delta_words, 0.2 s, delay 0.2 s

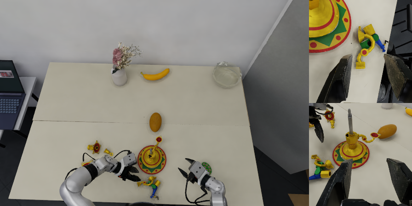R 110 954 191, -68 40 61, 65 -4 76, 45. L -94 1030 158, 73 65 -19, 26 -53 -80, 42. Camera 1107, -1 89 46, 100 2 0

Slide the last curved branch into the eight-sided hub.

R right 9 up 3 near 6 tipnear 2 cw 2 open 1 L right 15 down 10 near 1 tipnear 7 cw 3 tipleft 1 open 1
